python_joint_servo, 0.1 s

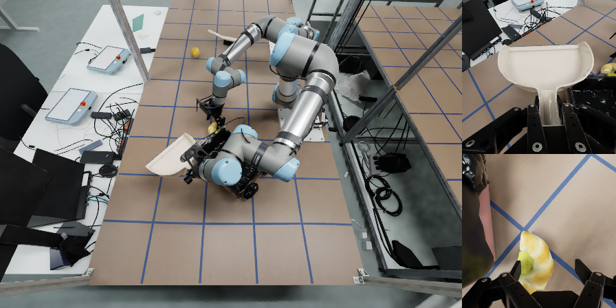R joints 138 -26 36 -116 -93 7, 535 406 42, 19 16 -97, 66 -76 0, 88. L joints -30 -118 -73 -86 51 103, 589 790 251, 45 -38 -81, -64 -77 0, 30. Camera 453 1132 999, -3 -48 -87, -100 -1 3
right.servo_j([2.411, -0.446, 0.635, -2.028, -1.616, 0.124])
right.gripper.move(0.088)
left.servo_j([-0.531, -2.058, -1.270, -1.505, 0.899, 1.803])
left.gripper.move(0.030)

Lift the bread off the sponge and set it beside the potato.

right.gripper.move(0.047)
left.gripper.move(0.000)
